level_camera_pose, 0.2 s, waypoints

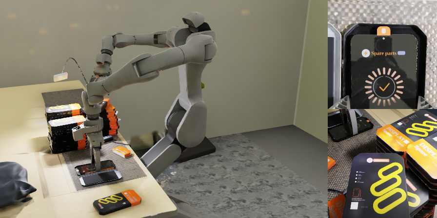R -371 656 2070, -12 72 -68, -98 0 18, 111. L -321 870 1611, -1 100 -1, -41 0 91, 73. Base. Camera 887, 0 34 94, 100 0 0
R407664768488572432402500518111 L420718653499600499459500591073 B500500500

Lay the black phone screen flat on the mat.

R407664768488572432402500518112 L420717653499600499459500591068
